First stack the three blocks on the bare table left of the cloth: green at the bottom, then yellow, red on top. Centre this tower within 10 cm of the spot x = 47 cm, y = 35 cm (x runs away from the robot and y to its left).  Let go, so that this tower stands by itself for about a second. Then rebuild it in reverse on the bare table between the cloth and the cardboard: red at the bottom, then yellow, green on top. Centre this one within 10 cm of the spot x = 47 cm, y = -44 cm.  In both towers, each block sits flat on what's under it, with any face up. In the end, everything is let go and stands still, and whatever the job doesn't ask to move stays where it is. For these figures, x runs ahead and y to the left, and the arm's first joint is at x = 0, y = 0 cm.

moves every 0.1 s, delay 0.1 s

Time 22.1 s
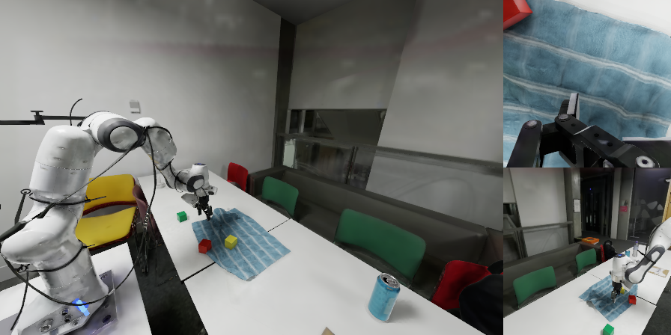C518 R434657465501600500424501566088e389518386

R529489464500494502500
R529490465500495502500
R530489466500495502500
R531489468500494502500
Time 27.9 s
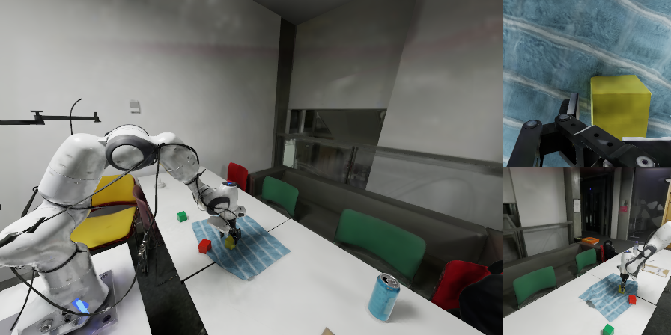C518 R473670434497600501416497554088e407528377

R512515505499500497500
R512513505499500497500
R512511504499501497500
R512510504498501497500
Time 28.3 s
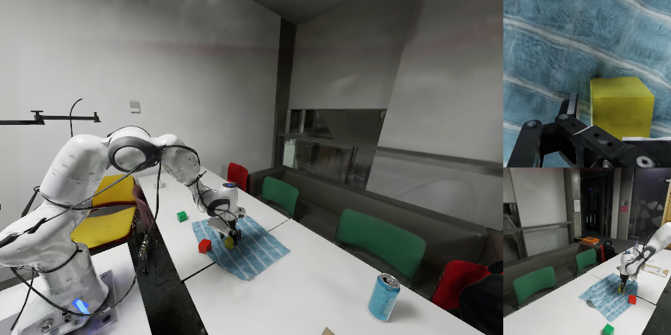C518 R473672434497600501416497553088e408529378

R512509504498500497500
R512509504498500497500
R510509505
R507507504
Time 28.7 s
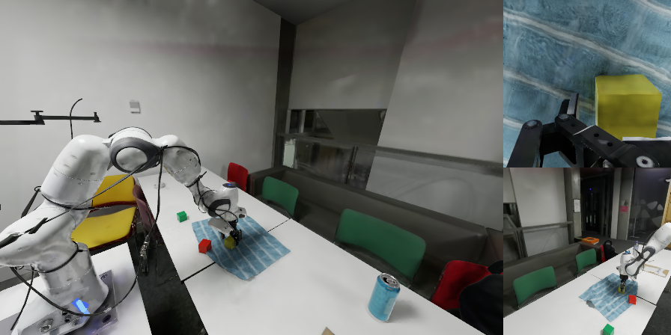C518 R475673434499600500415499553088e409530379

R504504502
R502501500
hold
R499497499
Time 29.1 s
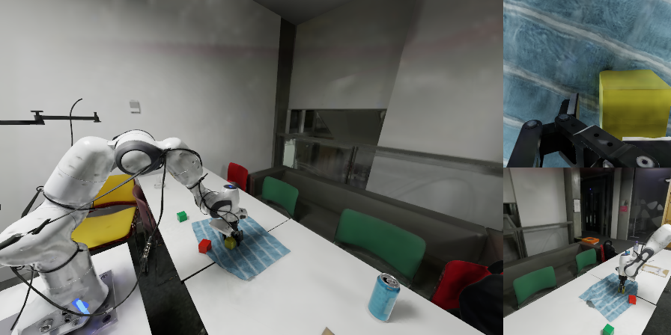C518 R477675435500600500416500554088e410532380

R498497499
R498498499
R498498499
R498498499
R498498499
R498498499
R498498499
R498498499500500500460
R498498499500500500460
